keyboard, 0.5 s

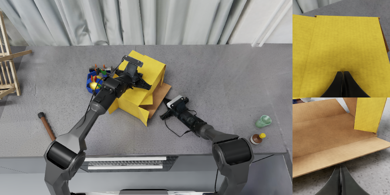R 88 854 437, -57 35 75, 80 0 61, 0. L -30 710 485, 38 65 65, 86 0 -50, 0. Camera 864, 0 88 47, 100 0 0

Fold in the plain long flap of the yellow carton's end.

R> a13 r30 w8 L> d1
